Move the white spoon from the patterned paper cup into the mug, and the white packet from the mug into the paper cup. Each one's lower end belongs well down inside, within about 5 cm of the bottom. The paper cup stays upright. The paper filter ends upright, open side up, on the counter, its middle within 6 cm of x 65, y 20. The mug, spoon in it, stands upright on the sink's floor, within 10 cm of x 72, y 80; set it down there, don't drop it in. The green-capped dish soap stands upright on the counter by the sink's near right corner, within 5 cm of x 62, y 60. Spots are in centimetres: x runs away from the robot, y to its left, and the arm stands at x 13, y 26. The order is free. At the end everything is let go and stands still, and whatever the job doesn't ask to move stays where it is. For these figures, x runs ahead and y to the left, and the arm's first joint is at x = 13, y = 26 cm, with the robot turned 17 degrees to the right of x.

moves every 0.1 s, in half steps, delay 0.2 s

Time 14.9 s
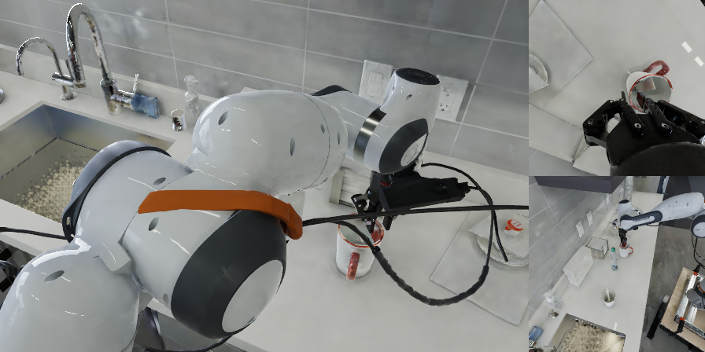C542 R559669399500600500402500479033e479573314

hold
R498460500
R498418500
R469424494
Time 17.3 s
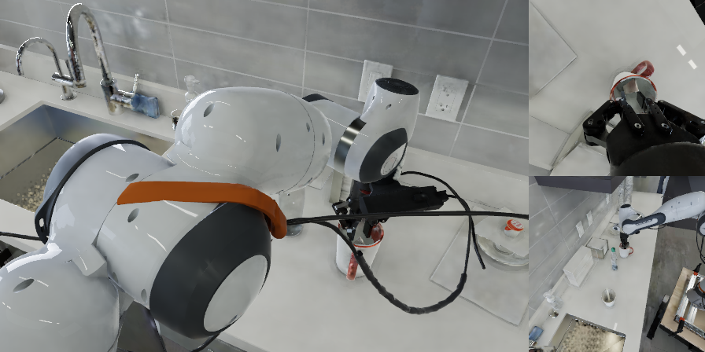C542 R550673397498600499403498476033e476569312

R499500494
R497496492
R499494494
R497492494
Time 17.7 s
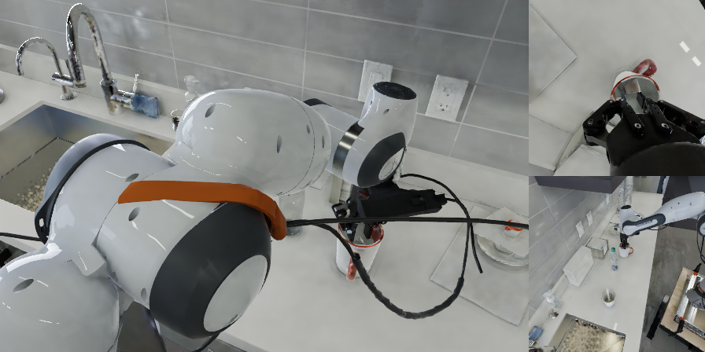C542 R550674397499600500402499479033e475569311

R497494496
hold
hold
R502504500
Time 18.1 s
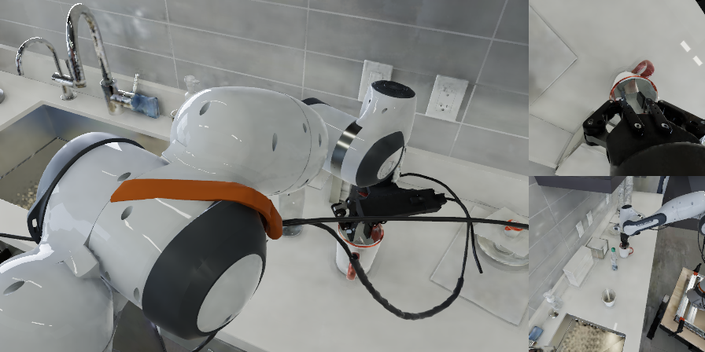C542 R549673397500600500402500479033e475568311

R504504499
R504502501
R502502502
R503502504
R503502504
R503502504
R503502504
R503502504
R503502504
R503502504
R503502504
R503502504
R503500504
R503500504500500500540
R500498502500500500540
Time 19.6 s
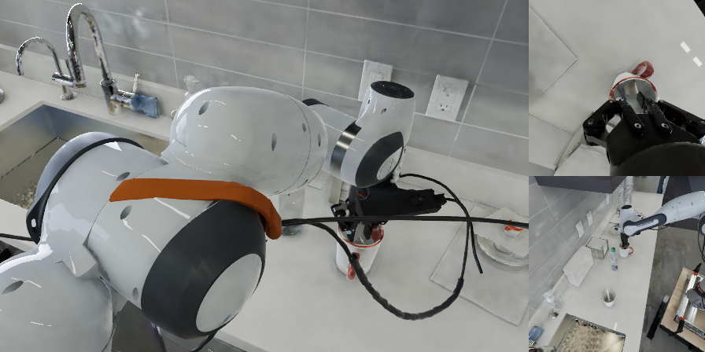C542 R549673397500600500402500479033e475568311

R500500500500500500540
R500498500500500500540
R500498500500500500540
R500498500500500500540
